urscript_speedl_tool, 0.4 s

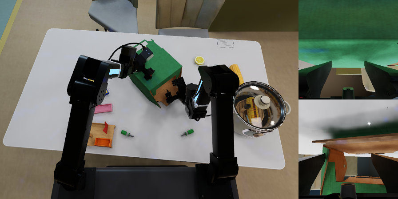R 140 873 448, -33 56 76, -92 0 -40, 83. L -2 776 524, 59 67 46, -62 1 78, 70. Camera 912, 0 92 40, 100 0 0

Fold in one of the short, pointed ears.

speedl(in_tool([-0.031, 0.064, 0.047, -0.01, 0.00, -0.01]), a=5) # right
rq_move(0) # right
speedl(in_tool([0.000, 0.000, 0.000, 0.00, 0.00, 0.00]), a=5) # left
rq_move(42) # left
